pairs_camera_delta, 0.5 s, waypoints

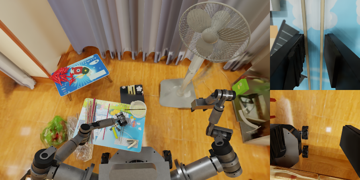R 431 131 1183, -1 38 93, 100 -5 3, 72. L -103 296 1506, 2 41 91, 99 15 -9, 24. Camera 1507, -2 -41 -91

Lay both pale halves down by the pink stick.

R: position x=+0 y=+0 z=+0 | L: position x=+0 y=+0 z=+0 rotation rx=+0.1 ry=+0.0 rz=+0.0 grip=-9
